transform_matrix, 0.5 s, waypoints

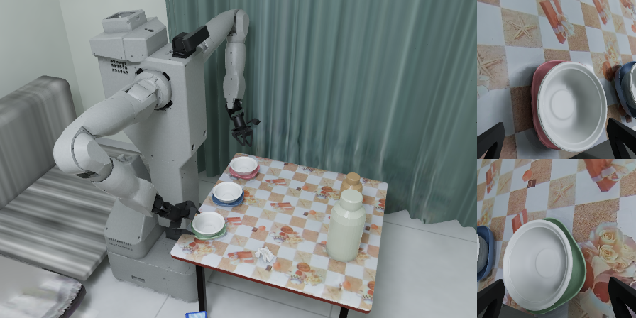R 246 -301 115, 57 47 -68, 10 -85 -51, 88. L 246 324 115, 53 -50 -68, -14 -85 51, 89. Camera 856 -1445 1303, -29 77 -56, 94 35 0
right matrix: 0.818 0.102 0.566 0.246 -0.220 -0.854 0.472 -0.301 0.531 -0.511 -0.676 0.115; gripper: 0.088
left matrix: 0.835 -0.144 0.531 0.246 0.172 -0.849 -0.499 0.324 0.523 0.508 -0.684 0.115; gripper: 0.089

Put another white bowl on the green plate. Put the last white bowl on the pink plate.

done
